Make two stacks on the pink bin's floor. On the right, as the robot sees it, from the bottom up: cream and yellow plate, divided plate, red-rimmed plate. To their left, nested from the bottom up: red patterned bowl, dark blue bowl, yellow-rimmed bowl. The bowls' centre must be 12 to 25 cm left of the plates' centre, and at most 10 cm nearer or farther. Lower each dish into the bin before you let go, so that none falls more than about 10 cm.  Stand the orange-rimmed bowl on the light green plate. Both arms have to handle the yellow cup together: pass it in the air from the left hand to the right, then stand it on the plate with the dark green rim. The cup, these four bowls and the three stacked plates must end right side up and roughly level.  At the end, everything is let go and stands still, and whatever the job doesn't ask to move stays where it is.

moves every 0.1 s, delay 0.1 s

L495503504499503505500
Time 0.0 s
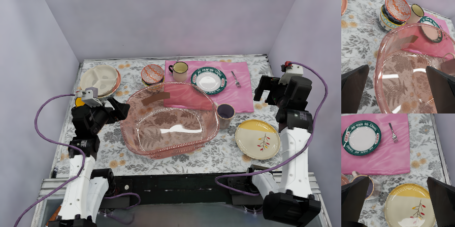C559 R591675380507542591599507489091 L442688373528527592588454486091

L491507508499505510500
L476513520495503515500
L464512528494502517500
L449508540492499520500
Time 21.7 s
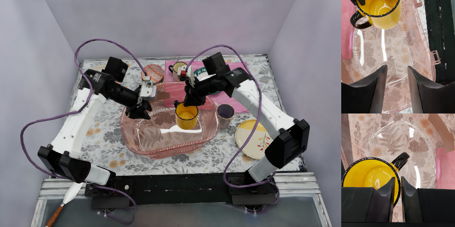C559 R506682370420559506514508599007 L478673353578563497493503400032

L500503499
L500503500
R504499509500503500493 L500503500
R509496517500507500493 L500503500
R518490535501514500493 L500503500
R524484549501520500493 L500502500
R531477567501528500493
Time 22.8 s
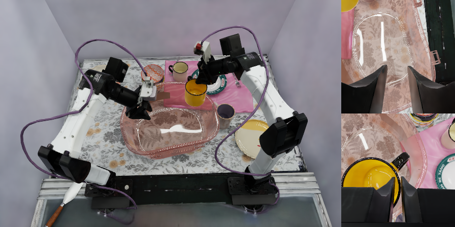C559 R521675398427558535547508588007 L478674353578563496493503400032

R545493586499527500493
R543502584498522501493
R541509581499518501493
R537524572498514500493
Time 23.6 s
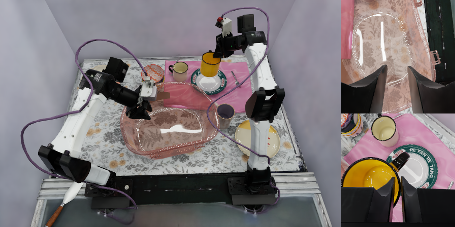C559 R545688443442561553574513566007 L478674353578563496493502400032

R511557540506503498493
R511561539507502498493
R511563538507502497493
R509554532508502497493
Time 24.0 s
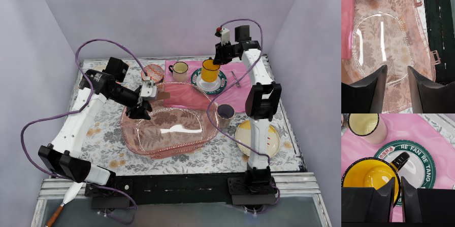C559 R548708450443563553575515564007 L478674353578563496493502400032

R507544527509501497493
R504529521509501498493
R503518518510501498493
R503508517509501498493
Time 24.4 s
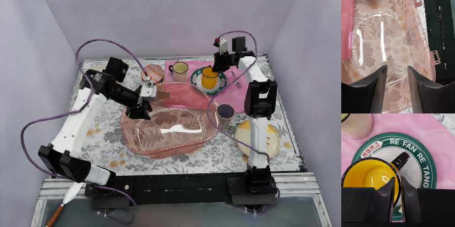C559 R550724453443563553576514564007 L478674353578563496493502400032

R503503514507501498493
R503497513507501498493
R503498511505502498493
R503499510505502498493
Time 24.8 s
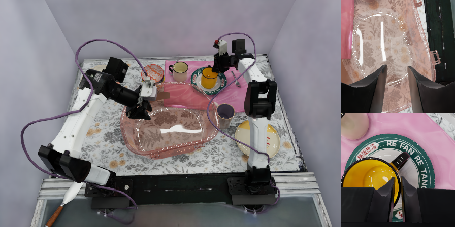C559 R550725455443562555575512565007 L478674353578563496493502400032

R503500510504502498493
R503500508504502498493
R502502506502501499493
R501502504
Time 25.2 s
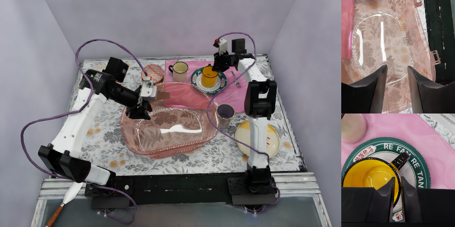C559 R550724456444560557576509564007 L478674353578563496493502400032

R500503501
hold
hold
hold
